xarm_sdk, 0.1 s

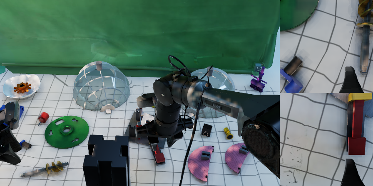R 318 -61 88, 14 5 -99, 30 -96 0, 35. L 268 318 77, 11 -44 -89, -94 -33 5, 33. Camera -228 -36 718, 76 5 -64, 6 -100 0
right.set_servo_cartesian([317.6, -60.6, 87.9, -179.7, -8.8, 17.1])
right.set_gripper_position(302)
left.set_servo_cartesian([267.9, 317.8, 76.7, 177.1, -27.1, -69.7])
left.set_gripper_position(282)

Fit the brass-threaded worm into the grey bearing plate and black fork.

right.set_servo_cartesian([317.6, -60.7, 87.9, -179.7, -8.8, 17.2])
right.set_gripper_position(298)
left.set_servo_cartesian([268.1, 316.1, 74.0, 176.2, -26.9, -69.7])
left.set_gripper_position(288)
